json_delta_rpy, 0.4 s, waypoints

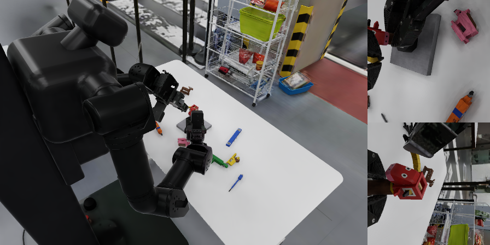R 458 20 64, 59 77 -26, 79 -61 -1, 22. L 411 51 123, 52 17 -84, -33 94 -1, 8. Camera -163 -689 924, 45 57 -69, 79 -61 1

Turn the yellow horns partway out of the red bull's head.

{"right": {"position": {"x": 2.4, "y": -3.5, "z": -1.1}, "rotation": {"roll": -0.3, "pitch": 0.1, "yaw": -0.5}, "grip": 0.00}, "left": {"position": {"x": -1.0, "y": 0.5, "z": -1.0}, "rotation": {"roll": 0.0, "pitch": 0.0, "yaw": -0.1}, "grip": 0.20}}
